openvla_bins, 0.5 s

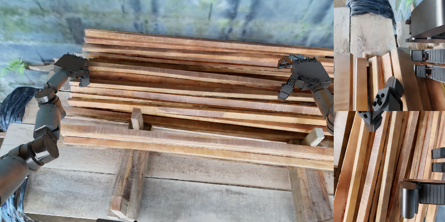R 476 -108 982, -17 41 90, -45 78 -44, 124, tips -60 -28 152, -102 -168 146, -78 -189 142, -6 -90 64. L -390 -135 1126, -3 71 70, -32 -67 67, 30, tips -56 89 122, -62 129 122, -34 142 124, -11 105 33. Camera 1041, 0 -51 -86

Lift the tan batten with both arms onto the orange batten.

130 128 135 129 131 126 207 129 118 126 138 143 129 138 143 130 128 128 128 128 121 112 139 125 129 0 128 128 128 128 128 128 128 128 128 128 128 128
